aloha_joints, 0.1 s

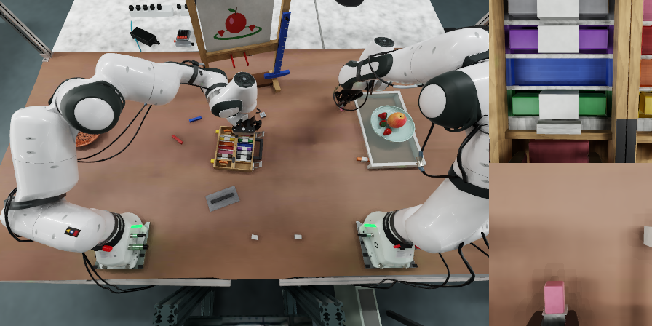R joints 20 32 -14 -114 15 145 -6, 603 -465 33, 1 0 -100, 4 -100 0, 17. L joints -17 49 -37 -96 39 132 114, 453 19 29, 1 -1 -100, 10 99 0, 45. Camera -58 18 928, 36 1 -93, 0 -100 -1
[-0.291, 0.857, -0.645, -1.669, 0.678, 2.312, 1.988, 0.50, 0.344, 0.556, -0.251, -1.995, 0.265, 2.532, -0.112, 0.19]

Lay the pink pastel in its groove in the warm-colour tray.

[-0.280, 0.836, -0.661, -1.680, 0.659, 2.293, 1.997, 0.49, 0.387, 0.466, -0.289, -2.016, 0.225, 2.452, -0.076, 0.00]
